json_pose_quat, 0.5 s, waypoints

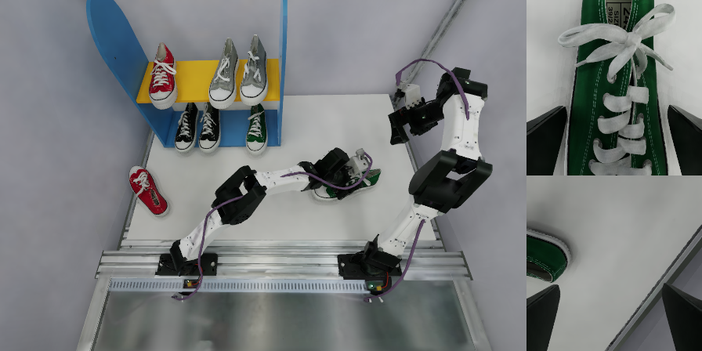R 398 -434 188, 39 23 -89, 50 -87 -1, 85. L 288 -262 47, 23 -79 -57, -96 -28 0, 85. Camera -110 24 859, 47 3 -88, 0 -100 -3
{"right": {"position": [0.398, -0.434, 0.188], "rotation": [0.063, -0.940, -0.252, -0.223], "gripper": 0.085}, "left": {"position": [0.288, -0.262, 0.047], "rotation": [0.279, 0.708, -0.532, 0.372], "gripper": 0.085}}

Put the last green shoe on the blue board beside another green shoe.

{"right": {"rotation": [0.063, -0.939, -0.253, -0.223], "gripper": 0.086}, "left": {"position": [0.291, -0.262, 0.022], "rotation": [0.275, 0.713, -0.524, 0.376], "gripper": 0.086}}
